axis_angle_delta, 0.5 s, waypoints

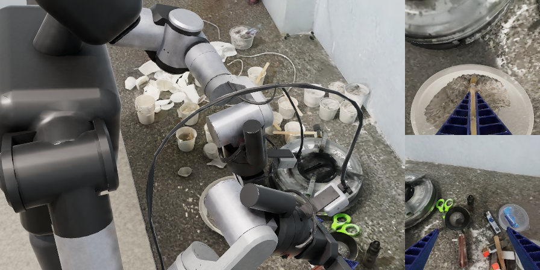R 437 -294 180, 79 13 -60, 18 -98 1, 103. L 363 -69 46, 20 0 -98, 1 -100 0, 9. Camera 43 -738 979, 20 69 -70, 96 -28 0

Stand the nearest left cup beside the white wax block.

right position: 0.0 0.0 0.0; rotation: 0.24 -0.40 0.88 0.1
left position: 0.2 0.1 0.0; rotation: 0.12 -0.89 -0.44 0.7; gripper: 2.4
